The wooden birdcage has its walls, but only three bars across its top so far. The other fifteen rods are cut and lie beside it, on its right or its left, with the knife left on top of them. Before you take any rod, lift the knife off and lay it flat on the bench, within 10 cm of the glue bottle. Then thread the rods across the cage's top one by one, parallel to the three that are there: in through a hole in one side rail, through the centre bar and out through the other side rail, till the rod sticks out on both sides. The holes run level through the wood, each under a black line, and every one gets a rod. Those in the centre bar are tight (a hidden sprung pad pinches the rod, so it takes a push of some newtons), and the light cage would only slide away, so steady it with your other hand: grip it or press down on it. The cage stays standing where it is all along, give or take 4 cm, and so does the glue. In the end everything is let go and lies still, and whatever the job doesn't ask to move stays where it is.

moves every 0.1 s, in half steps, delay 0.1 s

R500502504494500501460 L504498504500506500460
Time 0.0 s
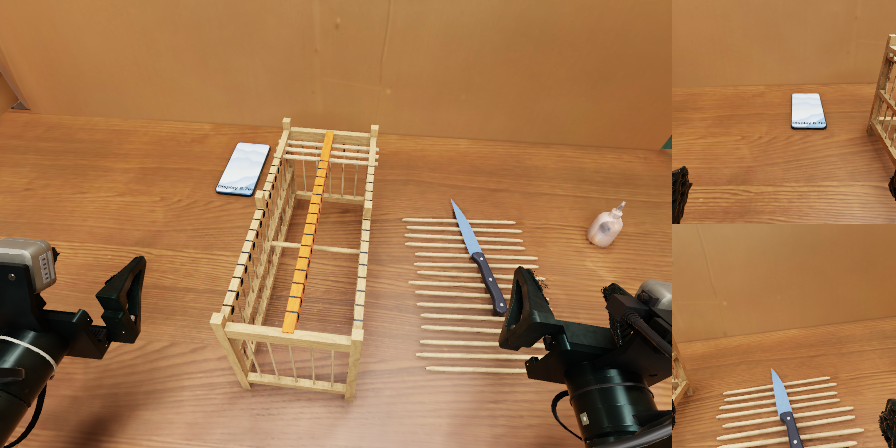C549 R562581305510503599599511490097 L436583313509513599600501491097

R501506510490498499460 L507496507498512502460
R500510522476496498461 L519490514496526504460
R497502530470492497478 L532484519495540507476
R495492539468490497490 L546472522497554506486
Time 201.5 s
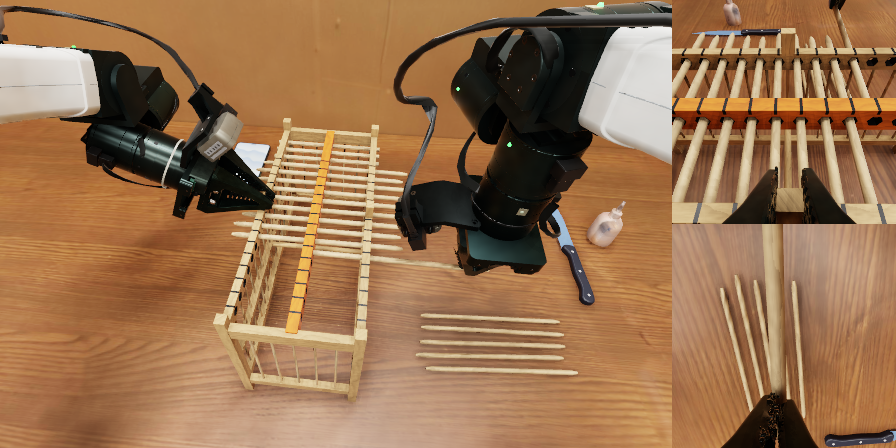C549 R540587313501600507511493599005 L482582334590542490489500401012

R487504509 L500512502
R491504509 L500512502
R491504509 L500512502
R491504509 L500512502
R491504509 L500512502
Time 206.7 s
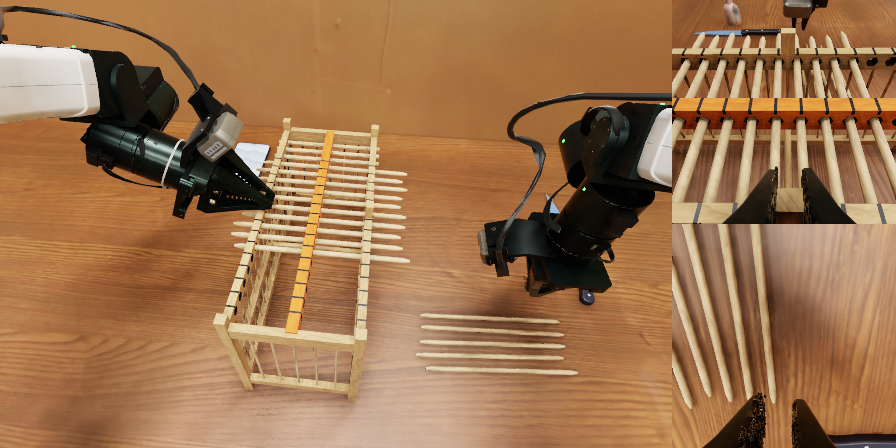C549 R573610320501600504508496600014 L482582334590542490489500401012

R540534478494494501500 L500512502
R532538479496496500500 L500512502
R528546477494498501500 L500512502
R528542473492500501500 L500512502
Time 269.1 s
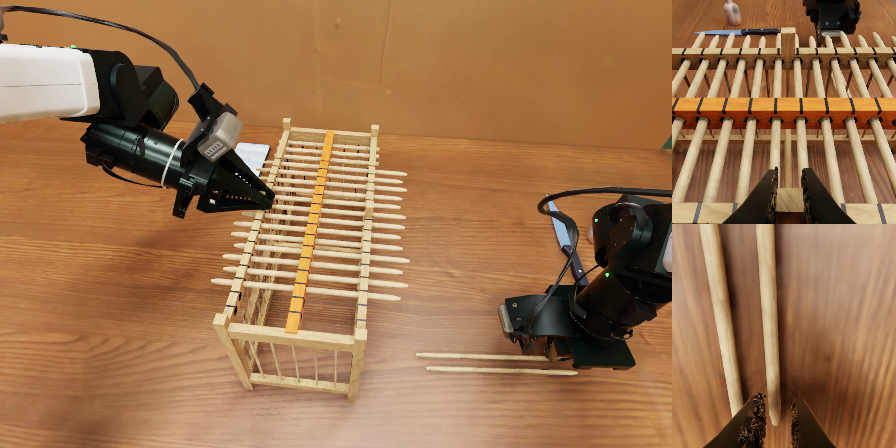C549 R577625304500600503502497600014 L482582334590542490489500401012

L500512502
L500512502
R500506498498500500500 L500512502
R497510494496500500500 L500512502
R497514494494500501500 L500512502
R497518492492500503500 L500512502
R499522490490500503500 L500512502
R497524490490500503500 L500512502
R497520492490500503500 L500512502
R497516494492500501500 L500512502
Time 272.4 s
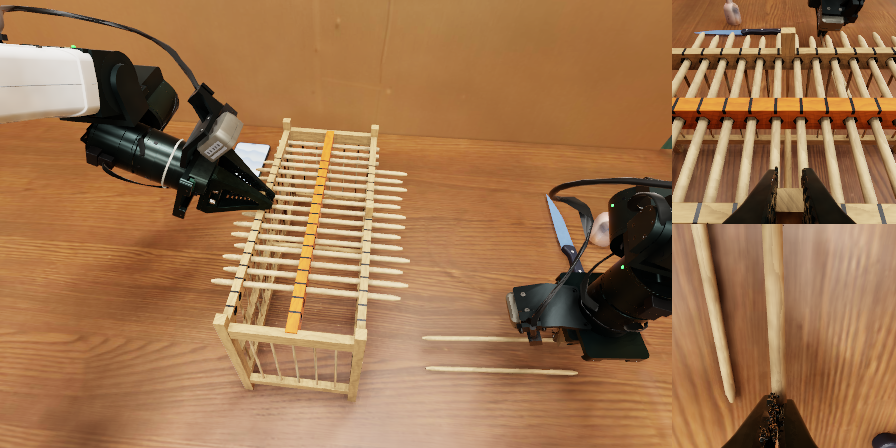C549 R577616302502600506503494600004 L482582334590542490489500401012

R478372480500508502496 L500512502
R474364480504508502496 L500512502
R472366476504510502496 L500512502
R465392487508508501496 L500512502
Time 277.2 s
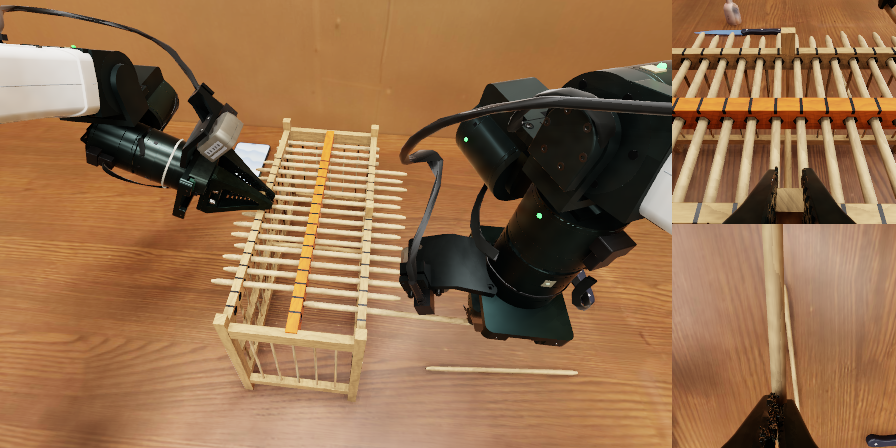C549 R539588296500600506511494599004 L482582334590542490489500401012

R483498508 L500512502
R481498508 L500512502
R485498507 L500512502
R489498507 L500512502
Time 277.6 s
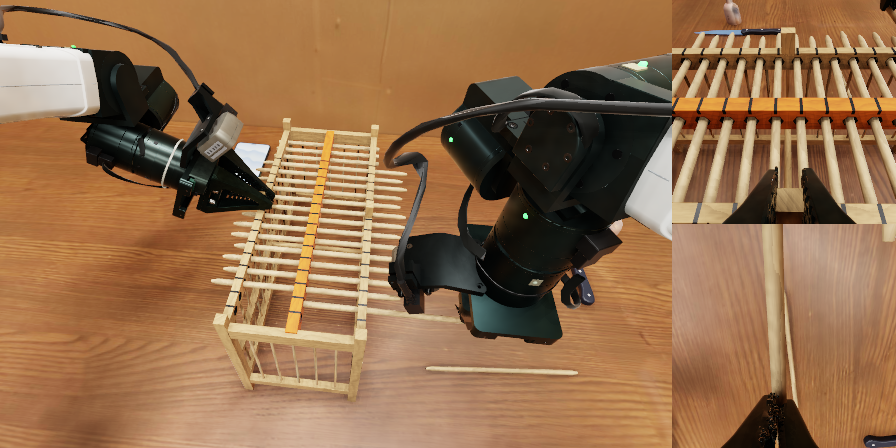C549 R537588297501600507511493599005 L482582334590542490489500401012

R492498505 L500512502
R492498505 L500512502
R493498507 L500512502
R493498507 L500512502
R494500505 L500512502
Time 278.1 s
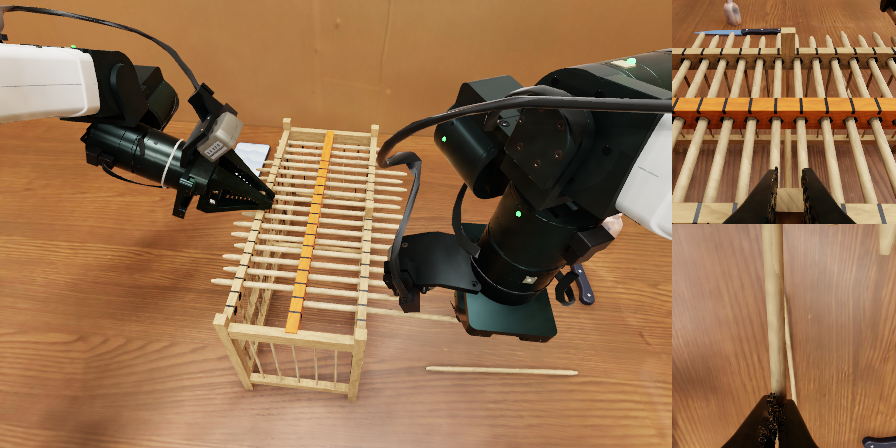C549 R536587297502600506510494599005 L482582334590542490489500401012

L500512502
L500512502
L500512502
L500512502
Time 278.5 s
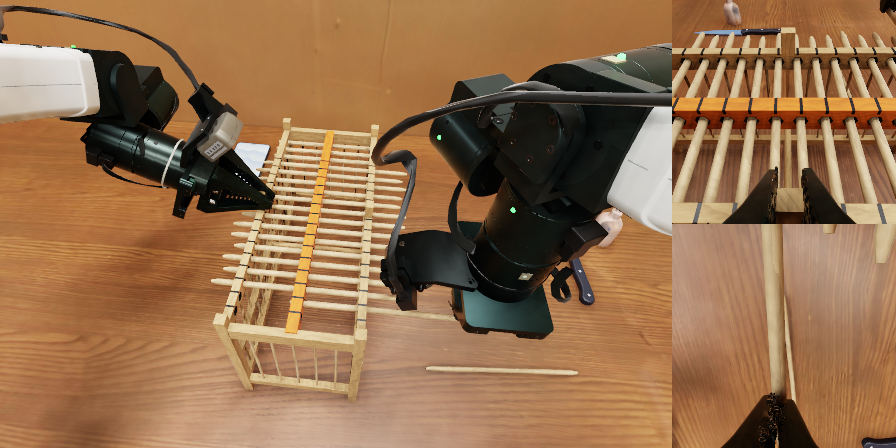C549 R536587297502600505510495599005 L482582334590542490489500401012

L500512502
L500512502
L500512502
R492500501 L500512502
R484500501500500502496 L500512502
R470502503 L500512502
R460502502500498504496 L500512502
R452502502 L500512502
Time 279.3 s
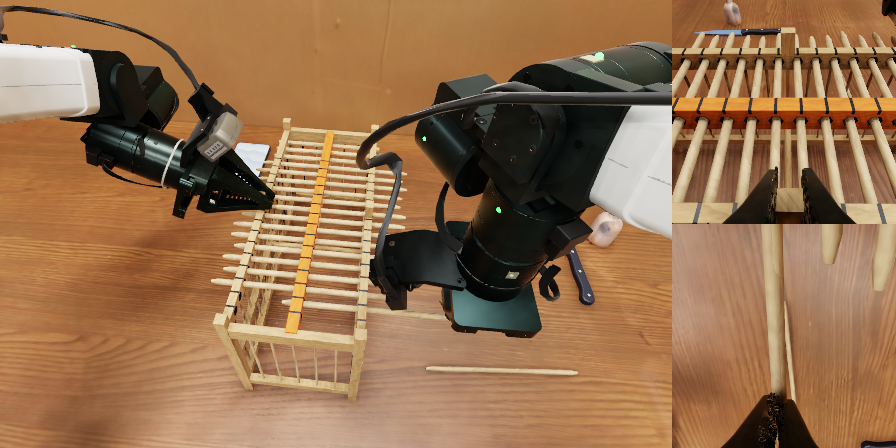C549 R533588297502600505510495599005 L482582334590542490489500401012

R446502503 L500512502
R444502503501500506496 L500512502
R442502503499500506496 L500512502
R442500503499500508496 L500512502
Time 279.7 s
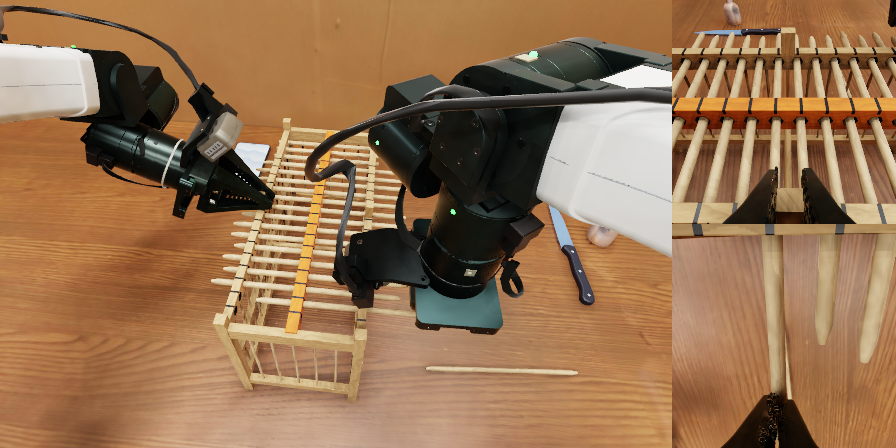C549 R525588298504600506509494599005 L482582334590542490489500401012

R440500503499500508496 L500512502
R438500504499500508496 L500512502
R436500506499500508496 L500512502
R444500505499500508496 L500512502
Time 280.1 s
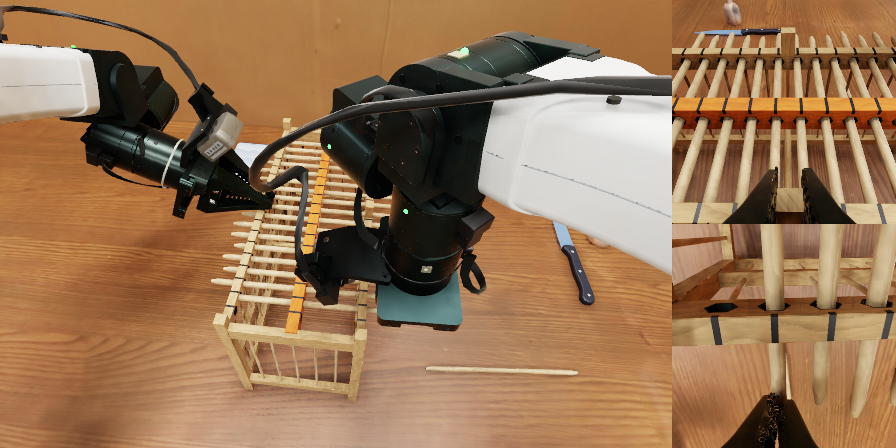C549 R518588299504600506509494599005 L482582334590542490489500401012

R452500504499500508496 L500512502
R466500503499500508496 L500512502
R476502502499500508496 L500512502
R498500500499500508514 L500512502
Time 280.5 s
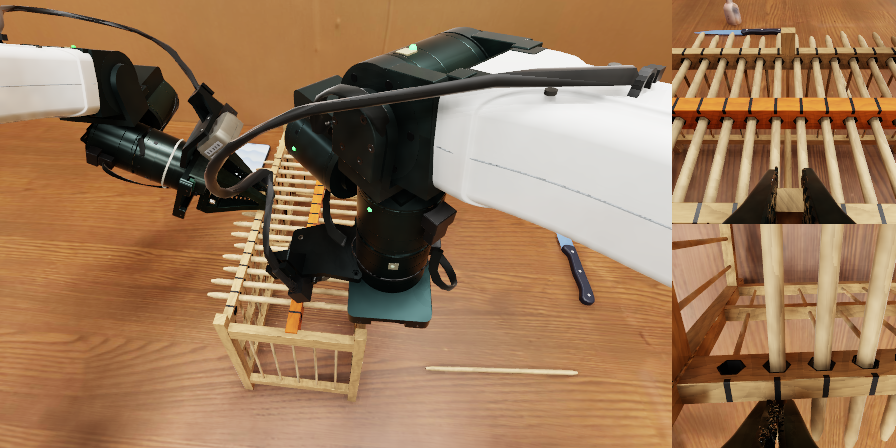C549 R514588299504600506510494599006 L482582334590542490489500401012

R514500499499500506510 L500512502
R544500496498498504506 L500512502
R576498491 L500512502
R589494490 L500512502
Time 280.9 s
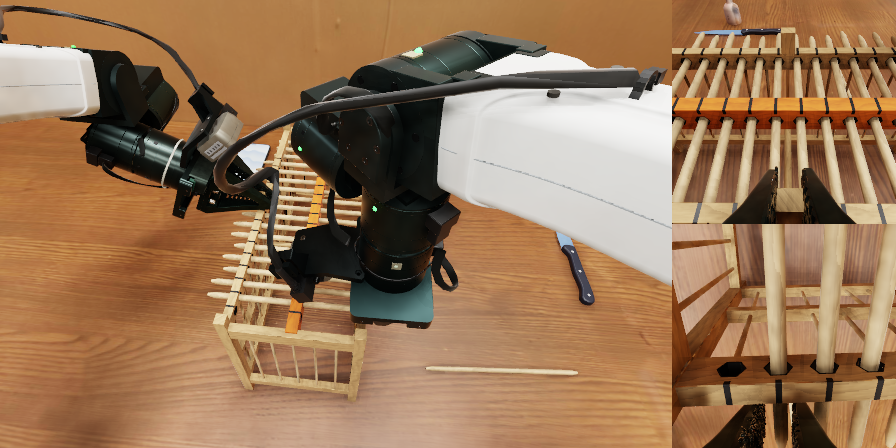C549 R518589299503600504511496599014 L482582334590542490489500401012

R590500492504494500500 L500512502
R592516492502492500500 L500512502
R592528494502492498500 L500512502
R566518492502490500500 L500512502
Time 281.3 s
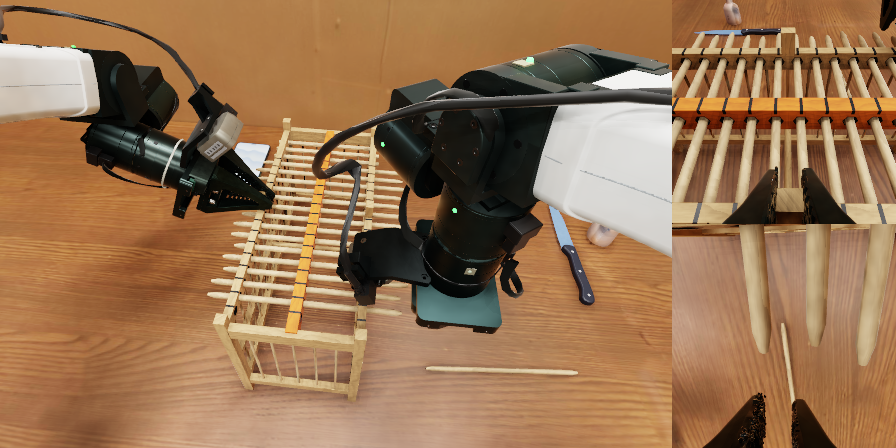C549 R532591299503600504512496599014 L482582334590542490489500401012

R562520492502488500500 L500512502
R570526496502490500500 L500512502
R584534494500490500500 L500512502
R560524493500490500500 L500512502
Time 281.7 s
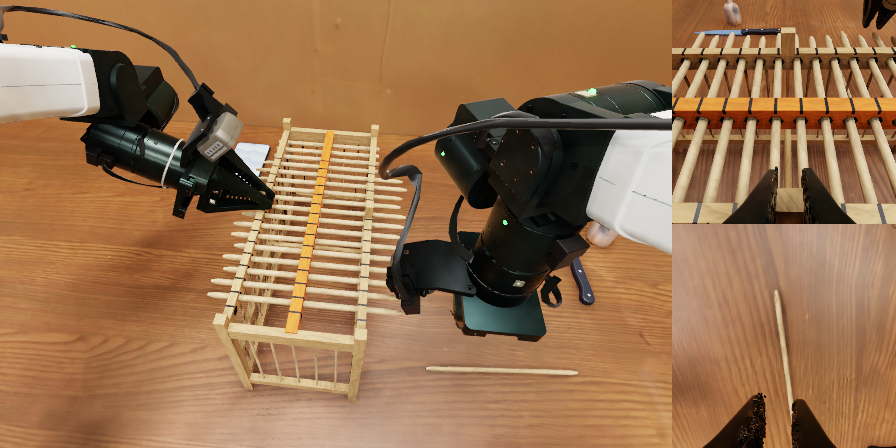C549 R542595299503600504512496599014 L482582334590542490489500401012

R558524493500488500500 L500512502
R566528494502488502500 L500512502
R582536493502490500500 L500512502
R557524489500488500500 L500512502
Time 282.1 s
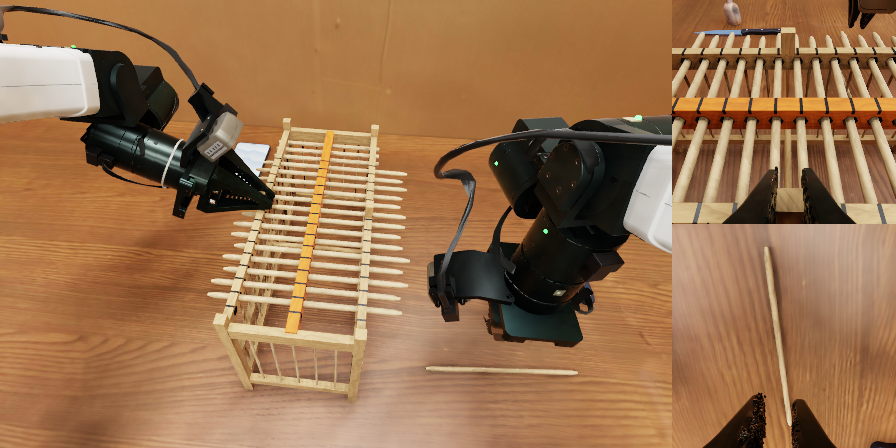C549 R552600300503600503511496599014 L482582334590542490489500401012

R555524487500486500500 L500512502
R564530492502488500500 L500512502
R579540489500490500500 L500512502
R555530487498488500500 L500512502
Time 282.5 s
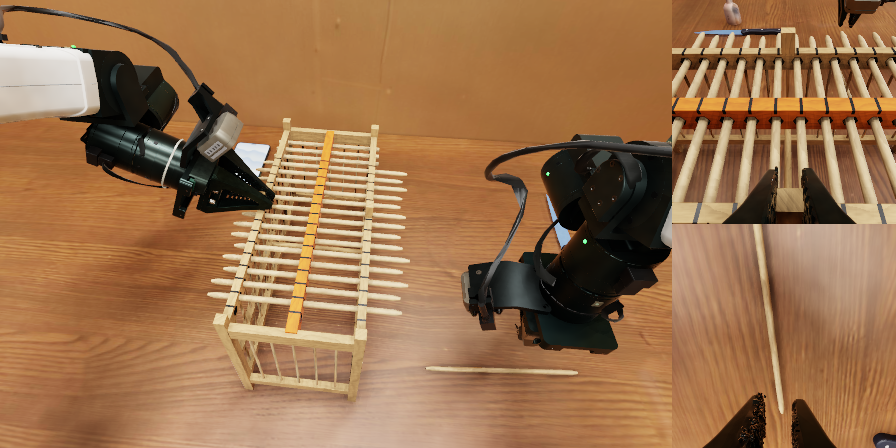C549 R563604301503600505509494599014 L482582334590542490489500401012

R553534485494486501500 L500512502
R561538488496488500500 L500512502
R575544487496490500500 L500512502
R553534481494490501500 L500512502
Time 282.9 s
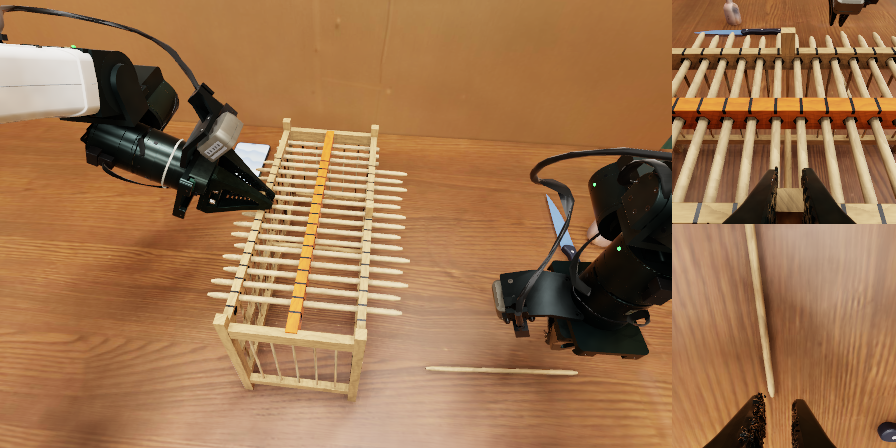C549 R573610301503600505508495600014 L482582334590542490489500401012

R535540483496488502500 L500512502
R527546486498490502500 L500512502
R524550482496492502500 L500512502
R520544478494494503500 L500512502
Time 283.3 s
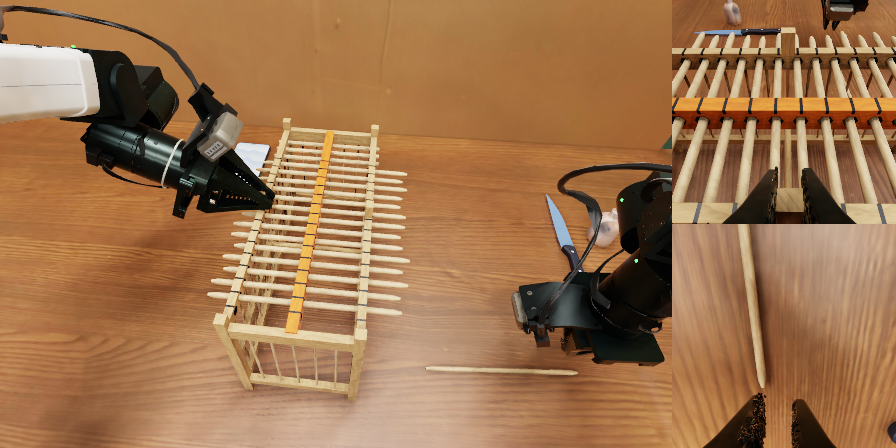C549 R578616302502600505504495600014 L482582334590542490489500401012

R516536480496496502500 L500512502
R512528483 L500512502
R509524483 L500512502
R505524484 L500512502
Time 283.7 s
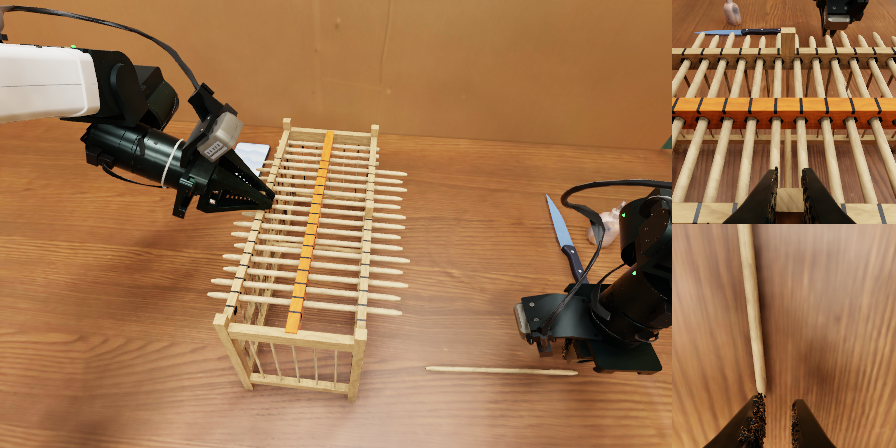C549 R580620302502600504503496600014 L482582334590542490489500401012

R502526482 L500512502
R502526480 L500512502
R502526480 L500512502
R502520482 L500512502
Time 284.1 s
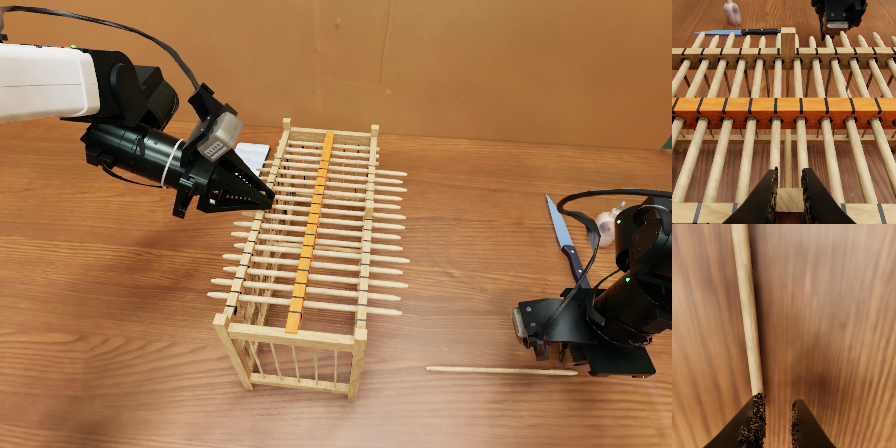C549 R580623302502600504503496600014 L482582334590542490489500401012

R502514482 L500512502
R502510482 L500512502
R502508482 L500512502
R502508482 L500512502
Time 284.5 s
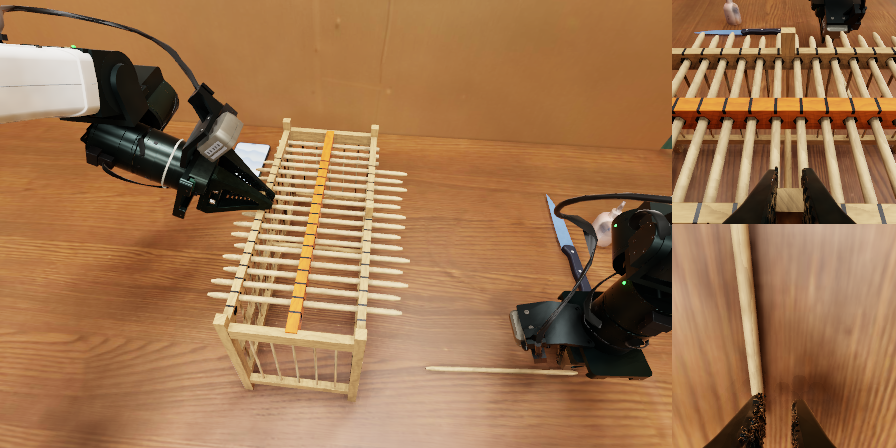C549 R580624301502600504503496600014 L482582334590542490489500401012

R503504488 L500512502
R504500496 L500512502
L500512502
L500512502
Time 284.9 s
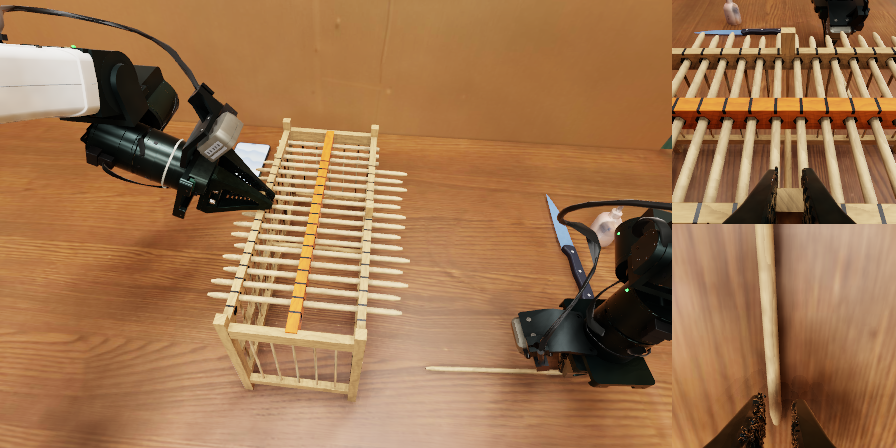C549 R580625299501600503503497600014 L482582334590542490489500401012

L500512502
L500512502
L500512502
L500512502
L500512502
L500512502
L500512502
L500512502
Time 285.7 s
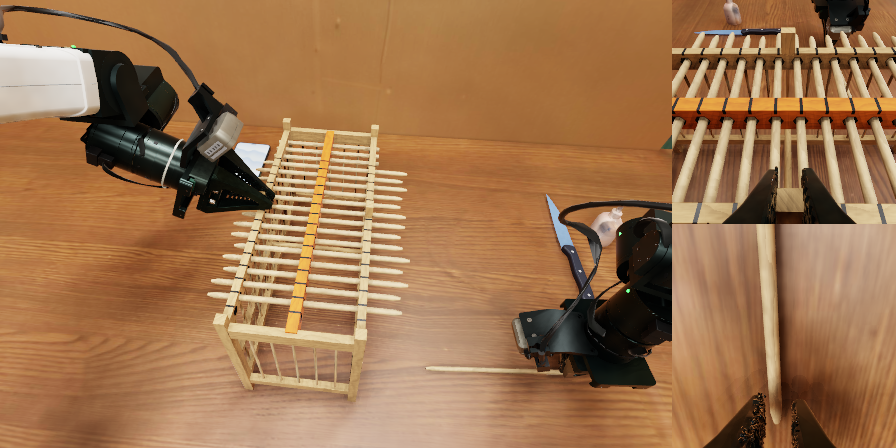C549 R580625299501600503502497600014 L482582334590542490489500401012

L500512502
L500512502
R498506498498500500500 L500512502
R498510496494500501500 L500512502
R497512494494500503500 L500512502
R497518492492500503500 L500512502
R495522490490500503500 L500512502
R495524488488500503500 L500512502
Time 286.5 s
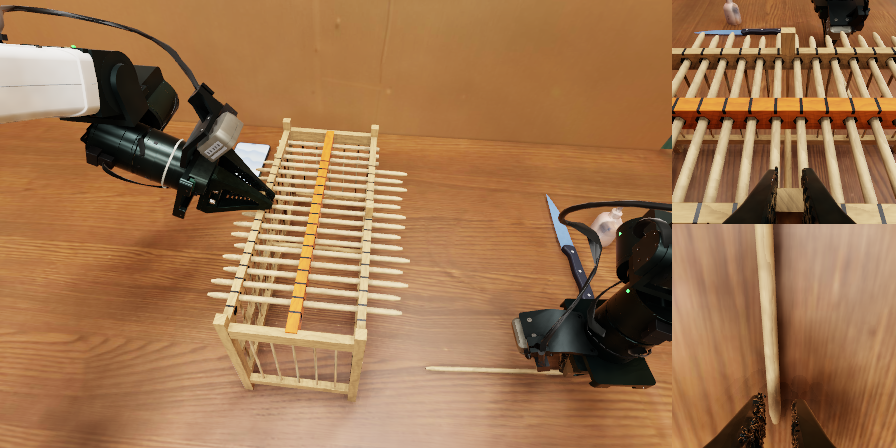C549 R580625299501600502503498600014 L482582334590542490489500401012

R495520490490500503500 L500512502
R497514492492500503500 L500512502
R497512494494500501500 L500512502
R497512494494500501500 L500512502
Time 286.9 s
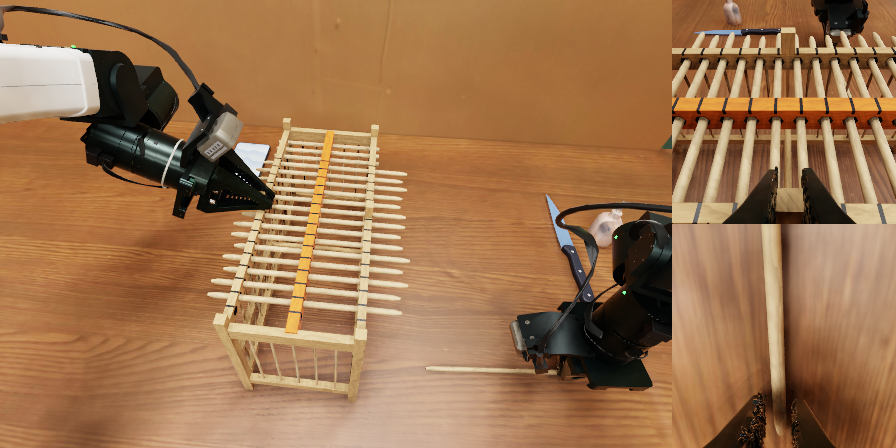C549 R580626299500600501503499600014 L482582334590542490489500401012

R497512494494500503500 L500512502
R499508494 L500512502
R500504498 L500512502
L500512502
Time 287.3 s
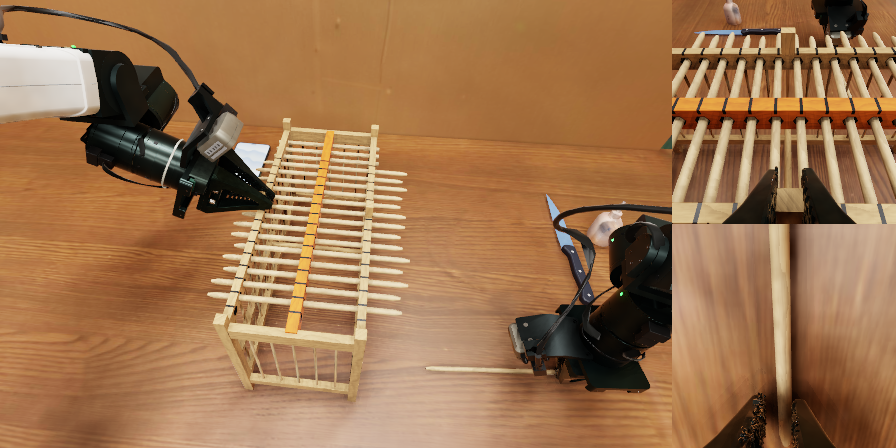C549 R580628298499600499503501600014 L482582334590542490489500401012

L500512502
L500512502
L500512502
L500512502
L500512502
R500500502500500500486 L500512502
R500500502500500500486 L500512502
R502500500 L500512502
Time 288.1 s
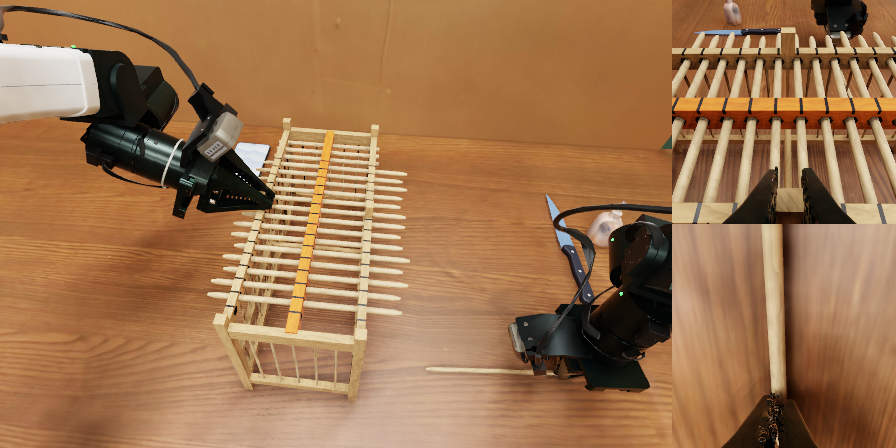C549 R580628298499600499503501600004 L482582334590542490489500401012

L500512502
L500512502
R505480510510500495496 L500512502
R510458521519500490496 L500512502
R513434529529500485496 L500512502
R515416533535500483496 L500512502
R501410508521502490496 L500512502
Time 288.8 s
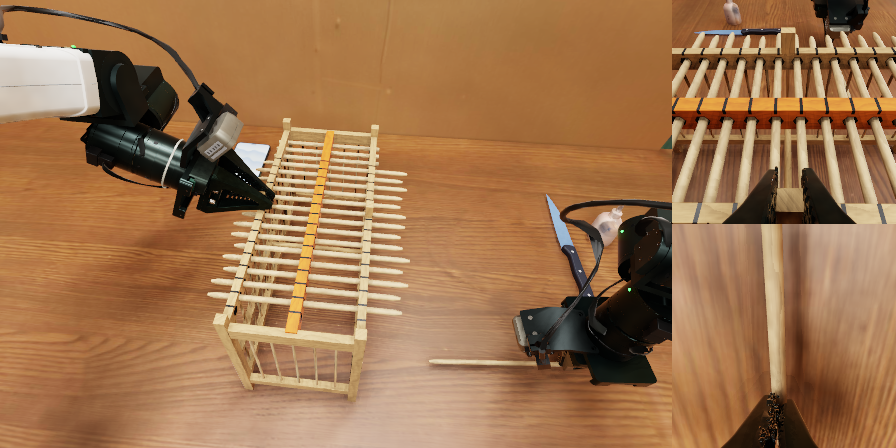C549 R581621301504599510502490600004 L482582334590542490489500401012

R484408483504504498496 L500512502
R473392470496508502496 L500512502
R468376475498510500496 L500512502
R466370475498510500496 L500512502
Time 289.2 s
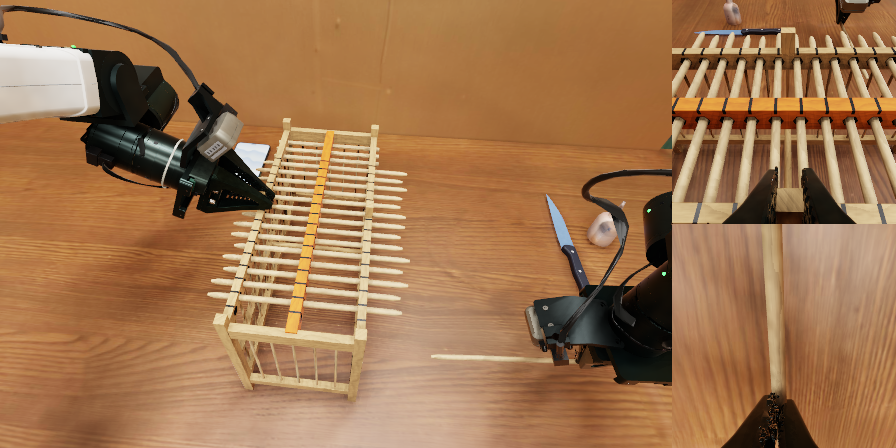C549 R577607294500600502504498600004 L482582334590542490489500401012

R465372473498510502496 L500512502
R460400484504510500496 L500512502
R453424494510508499496 L500512502
R448452503514508499496 L500512502
